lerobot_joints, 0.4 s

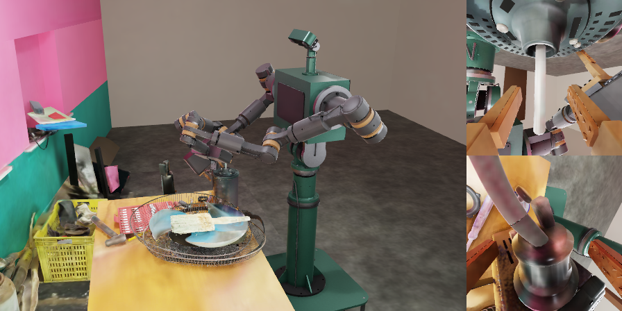R joints 150 -106 49 57 62 -130 -32, 361 -146 132, -55 2 -84, -83 -11 54, 72. L joints -136 -134 94 -51 -35 120 -92, 344 -67 218, -70 -47 -54, 58 -82 -3, 36. Camera 942 1678 911, -32 -88 -34, -94 34 0
{"right_j1.pos": 149.7, "right_j2.pos": -106.4, "right_j3.pos": 49.1, "right_j4.pos": 57.2, "right_j5.pos": 61.9, "right_j6.pos": -130.0, "right_j7.pos": -31.5, "right_grip.pos": 100, "left_j1.pos": -136.1, "left_j2.pos": -133.7, "left_j3.pos": 93.8, "left_j4.pos": -51.1, "left_j5.pos": -34.6, "left_j6.pos": 120.2, "left_j7.pos": -91.8, "left_grip.pos": 50}

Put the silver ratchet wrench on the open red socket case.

{"right_j1.pos": 157.4, "right_j2.pos": -106.5, "right_j3.pos": 51.1, "right_j4.pos": 52.6, "right_j5.pos": 62.3, "right_j6.pos": -126.6, "right_j7.pos": -34.5, "right_grip.pos": 81, "left_j1.pos": -139.2, "left_j2.pos": -133.3, "left_j3.pos": 95.6, "left_j4.pos": -59.7, "left_j5.pos": -35.0, "left_j6.pos": 128.6, "left_j7.pos": -88.9, "left_grip.pos": 50}
